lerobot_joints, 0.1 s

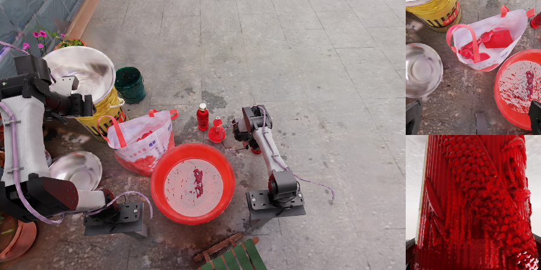R joints 5 183 109 -13 58 -93, 424 -418 141, 9 -85 -53, 99 11 -1, 80. L joints 12 75 90 -78 6 11, 279 354 699, 46 -1 -89, 0 -100 1, 90. Camera -195 -25 1248, 53 -3 -85, -9 -100 -2
{"right_j1.pos": 4.8, "right_j2.pos": 183.0, "right_j3.pos": 108.8, "right_j4.pos": -13.4, "right_j5.pos": 58.4, "right_j6.pos": -93.0, "right_grip.pos": 90, "left_j1.pos": 12.4, "left_j2.pos": 75.2, "left_j3.pos": 90.1, "left_j4.pos": -78.3, "left_j5.pos": 6.0, "left_j6.pos": 10.8, "left_grip.pos": 100}

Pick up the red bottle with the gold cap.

{"right_j1.pos": 4.5, "right_j2.pos": 171.3, "right_j3.pos": 99.2, "right_j4.pos": -17.1, "right_j5.pos": 58.6, "right_j6.pos": -92.5, "right_grip.pos": 43, "left_j1.pos": 12.4, "left_j2.pos": 75.2, "left_j3.pos": 90.1, "left_j4.pos": -78.3, "left_j5.pos": 6.0, "left_j6.pos": 10.8, "left_grip.pos": 100}
